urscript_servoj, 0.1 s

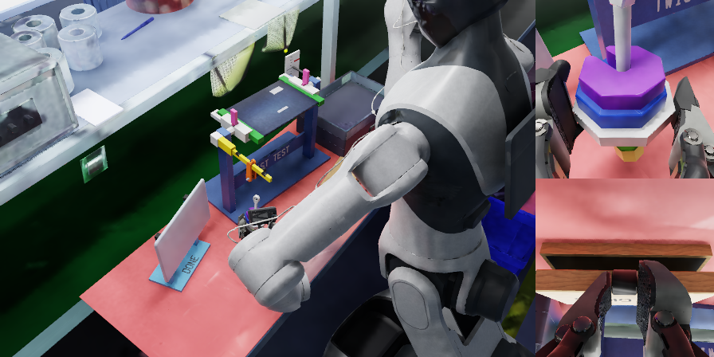R joints 21 -80 -69 -132 -95 -29 45, 239 -140 52, 34 8 -94, -24 97 -1, 18. L joints 52 -22 13 -98 26 25 60, 335 256 115, 88 -46 -6, -47 -88 -10, 68. Camera -311 890 1140, 49 -52 -69, -73 -69 0
servoj([0.3746, -1.4003, -1.2087, -2.3050, -1.6526, -0.5113, 0.7905]) # right
rq_move(217) # right
servoj([0.9143, -0.3888, 0.2350, -1.7173, 0.4565, 0.4363, 1.0543]) # left
rq_move(112) # left

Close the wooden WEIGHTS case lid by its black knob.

servoj([0.2935, -1.3995, -1.2322, -2.2959, -1.6650, -0.5030, 0.9226]) # right
rq_move(230) # right
servoj([0.9142, -0.3888, 0.2350, -1.7163, 0.4566, 0.4363, 1.0543]) # left
rq_move(145) # left
